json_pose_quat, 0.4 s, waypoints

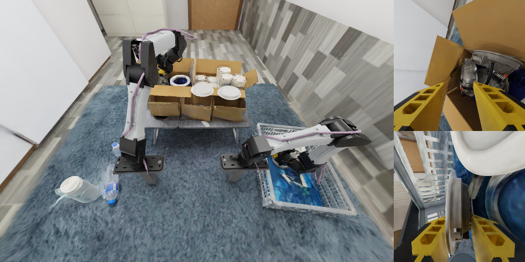R 156 -527 62, 87 17 -46, -44 -12 -89, 30. L 484 195 426, 35 71 -61, 31 -70 -64, 47. Camera -248 -3 799, 61 -3 -79, -3 -100 2
{"right": {"position": [0.156, -0.527, 0.062], "rotation": [0.397, -0.668, 0.532, -0.335], "gripper": 0.030}, "left": {"position": [0.484, 0.195, 0.426], "rotation": [0.380, -0.893, -0.076, -0.228], "gripper": 0.047}}

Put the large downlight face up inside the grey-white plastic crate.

{"right": {"position": [0.158, -0.528, 0.060], "rotation": [0.400, -0.665, 0.532, -0.339], "gripper": 0.000}, "left": {"rotation": [0.380, -0.893, -0.077, -0.228], "gripper": 0.046}}
